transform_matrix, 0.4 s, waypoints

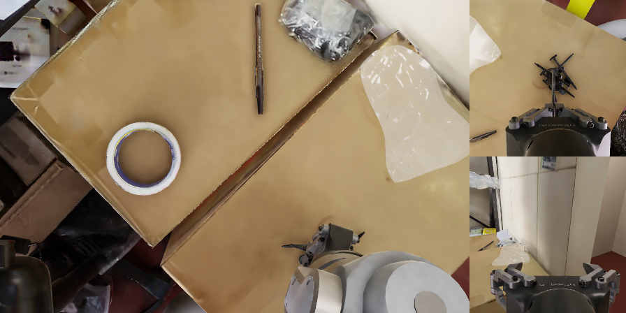R 420 -342 180, 93 26 -28, 27 -96 1, 102. L 459 16 119, -3 -7 -100, -95 30 1, 3. Camera 593 151 720, -3 -7 -100, 2 -100 7
right matrix: 0.265 0.270 0.926 0.420 0.081 -0.963 0.258 -0.342 0.961 0.007 -0.278 0.180; gripper: 0.102
left matrix: -0.295 -0.955 -0.033 0.459 -0.953 0.297 -0.066 0.016 0.073 0.012 -0.997 0.119; gripper: 0.003

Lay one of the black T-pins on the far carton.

left matrix: -0.398 -0.917 -0.033 0.509 -0.914 0.399 -0.068 0.057 0.075 0.003 -0.997 0.139; gripper: 0.000
